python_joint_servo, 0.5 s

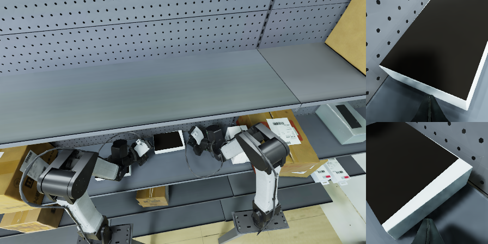R joints 23 114 42 40 -28 -16, 382 -63 30, 51 72 -47, 82 -57 0, 0. L joints -15 105 29 45 28 34, 365 135 37, 62 -64 -45, -78 -55 -29, 0. Camera -96 -7 807, 62 -4 -78, -10 -99 -2
right.servo_j([0.395, 1.983, 0.732, 0.692, -0.490, -0.284])
right.gripper.move(0.000)
left.servo_j([-0.253, 1.829, 0.507, 0.783, 0.488, 0.602])
left.gripper.move(0.000)

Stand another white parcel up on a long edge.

right.servo_j([0.407, 2.000, 0.708, 0.723, -0.470, -0.271])
left.servo_j([-0.263, 1.876, 0.482, 0.836, 0.462, 0.580])
